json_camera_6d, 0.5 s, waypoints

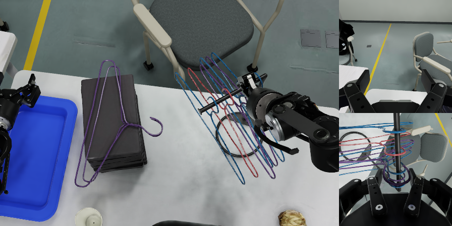R 189 -43 947, -11 -22 97, -40 -88 -24, 55. L -426 -108 1084, 7 -79 60, 100 6 -3, 87. Camera 1250, 0 -35 -94
{"right": {"position": [0.189, -0.043, 0.947], "rotation": [-0.910, 0.415, -0.011, -0.400, -0.884, -0.242], "gripper": 0.055}, "left": {"position": [-0.426, -0.108, 1.084], "rotation": [0.018, -0.605, -0.796, 0.998, 0.063, -0.025], "gripper": 0.087}}

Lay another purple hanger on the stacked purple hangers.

{"right": {"position": [0.294, 0.060, 0.834], "rotation": [-0.839, 0.542, -0.057, -0.519, -0.827, -0.217], "gripper": 0.038}, "left": {"position": [-0.426, -0.108, 1.084], "rotation": [0.018, -0.605, -0.796, 0.998, 0.061, -0.024], "gripper": 0.087}}
